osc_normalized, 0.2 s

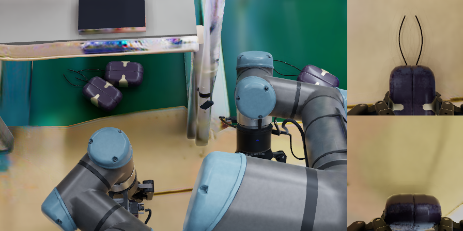R 419 -253 87, -71 0 -71, 2 -100 -1, 65. L 423 39 75, -1 0 -100, 1 100 0, 65. Camera 47 -52 1257, 44 -3 -90, -6 -100 0

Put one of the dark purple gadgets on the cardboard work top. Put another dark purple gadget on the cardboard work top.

[0.000, -0.001, -0.003, 0.004, 0.001, 0.004, -1.00, 0.000, 0.000, 0.000, 0.000, 0.000, 0.000, -1.00]
